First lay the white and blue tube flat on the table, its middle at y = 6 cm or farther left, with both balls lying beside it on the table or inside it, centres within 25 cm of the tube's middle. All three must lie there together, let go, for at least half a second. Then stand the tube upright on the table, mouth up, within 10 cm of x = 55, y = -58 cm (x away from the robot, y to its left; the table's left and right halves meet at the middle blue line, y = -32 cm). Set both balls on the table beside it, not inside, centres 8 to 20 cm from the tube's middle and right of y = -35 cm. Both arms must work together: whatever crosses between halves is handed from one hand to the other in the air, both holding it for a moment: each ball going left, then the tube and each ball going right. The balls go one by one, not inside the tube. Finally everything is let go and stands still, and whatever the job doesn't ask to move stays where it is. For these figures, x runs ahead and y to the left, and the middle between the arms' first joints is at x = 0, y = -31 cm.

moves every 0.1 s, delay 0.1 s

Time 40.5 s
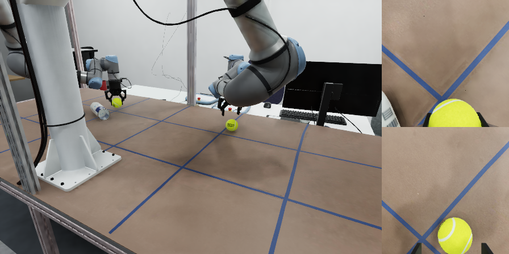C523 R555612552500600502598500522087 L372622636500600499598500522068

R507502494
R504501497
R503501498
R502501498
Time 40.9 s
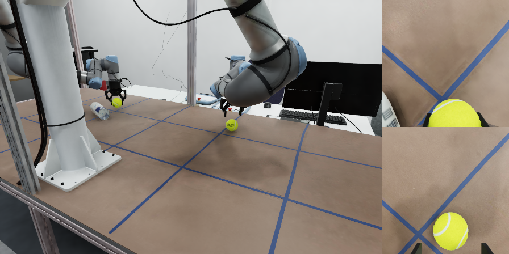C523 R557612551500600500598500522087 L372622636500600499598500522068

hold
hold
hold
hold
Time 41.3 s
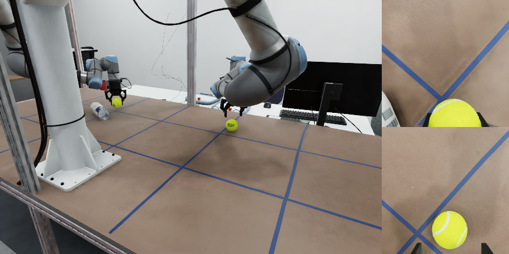C523 R558613550500600500598500522087 L372622636500600499598500522068

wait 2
R498505503 L500502500
R497510505 L500504500
R497515506 L500506500
R495519508 L500507500
R495521508 L500508500
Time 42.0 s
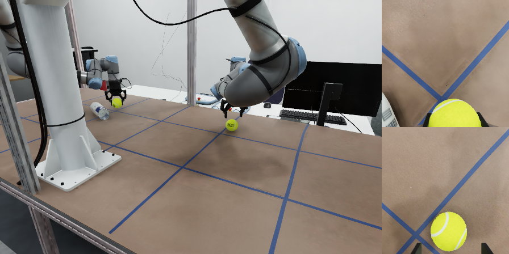C523 R558615551500600500598500522087 L372623636500600499598500522068

R495522507 L500508500
R496523505 L500508500
R496523504 L500508500
R496523503 L500508500
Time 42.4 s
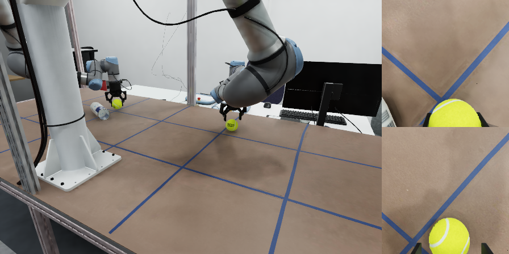C523 R558620552500600500598500522087 L372624636500600499598500522068

R497524503 L500509501
R497522502 L499509501
R497520502 L499509501
R497515502 L499507500
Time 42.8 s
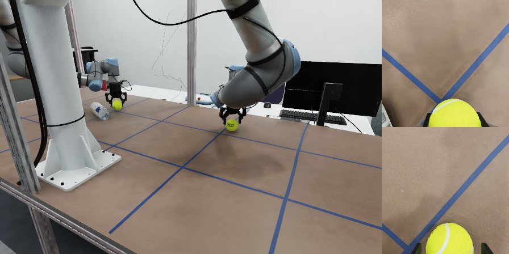C523 R557625552500600500598500522087 L372626636500600499598500522068

R497511502 L500506500
R497507502500499500489 L500504500501499500520
R497504501500499500489 L500502500501499500520
R497502501500499500481 L500501500501499500520
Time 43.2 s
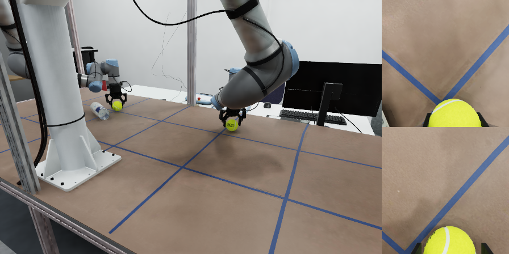C523 R557628552500600500598500522087 L372628636500600500598500522068

R497501501500500500481 L500500500500500500520
R497500501500500500480 L499499500500500500520
R497499501500500501483 L499499500500500500507
R498499501500500501460 L499498500
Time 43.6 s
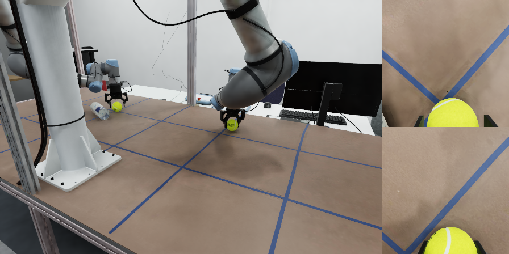C523 R557629552500600500598500522070 L372628636500600500598500522088

R498498501500500501460 L499498500
R495488501501500501460 L499488501
R491478502501500502460 L499477501
R472465503504500506490 L501465500
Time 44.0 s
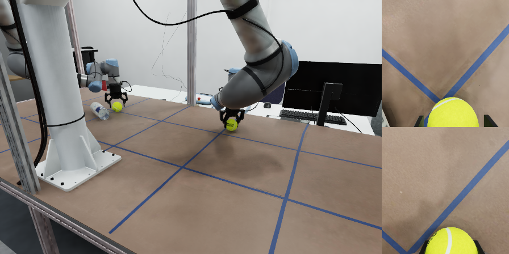C523 R556628553499600500598501522068 L372627636500600500598500522088

R457457504506500510490 L502455498499500499500
R441452505508500514490 L512450488496500493500
R430450506509500517490 L521448477493500488500
R424449506510500518490 L532447466490500482500
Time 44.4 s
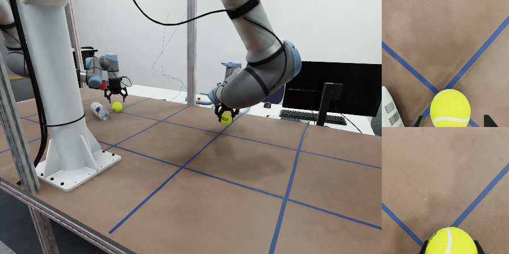C523 R546619554492600504597507523068 L373618634502600499598498522088

R421449506510500519490 L540447458488500478500
R439462504508500514490 L532459466490500482500
R438462503508500514490 L535458463489500481500
R436461504508500515490 L536457460488500480500
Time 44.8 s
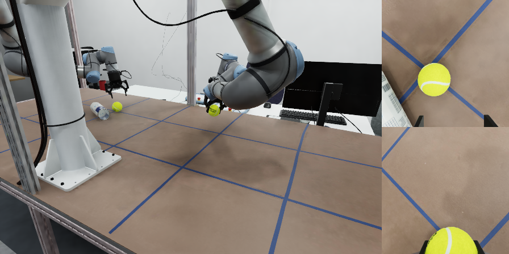C523 R528607557478597512595519524068 L381606626517598490596485523088

R429457505509500516490 L541453455487500477500
R423454506509500518490 L545449451486500475500
R420452506510500518490 L546447449486500474500
R439463504507500514490 L535459461489500480500
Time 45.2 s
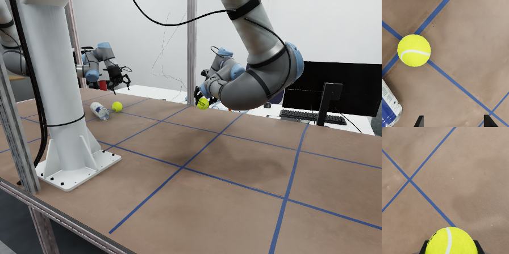C523 R512597558465592520592529525068 L391595615535592481592470525088

R438461504508500514490 L535459461489500480500
R435460505508500515490 L537458459488501480500
R429456506509500517490 L542454454487501478500
R422452507510500518490 L545451450486501476500
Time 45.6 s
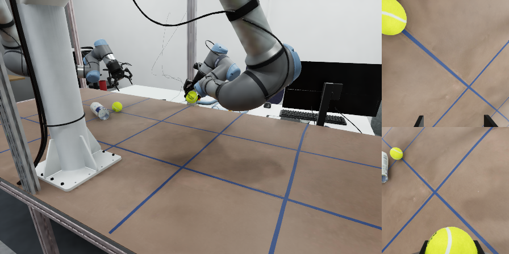C523 R496587560454585526588539528068 L400585605551581472585457529088

R439462505508500514490 L535461460489501481500
R438461505508500514490 L536460459488500480500
R436460506508500515490 L537458458488500479500
R429456507509500516490 L541454454487500477500
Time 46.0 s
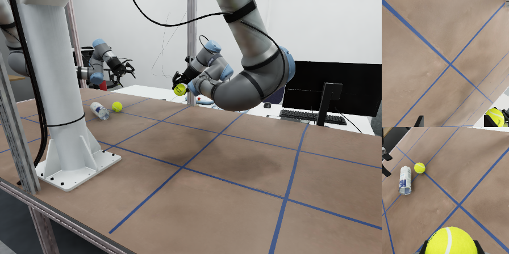C523 R479577561444576532582548531068 L410574594564568464577445534088

R423452508510500518490 L545450451486500475500
R440462506508500514490 L535461461489500480500
R438461506508500515490 L536459460488500480500
R436459506508500515490 L537458459488501479500
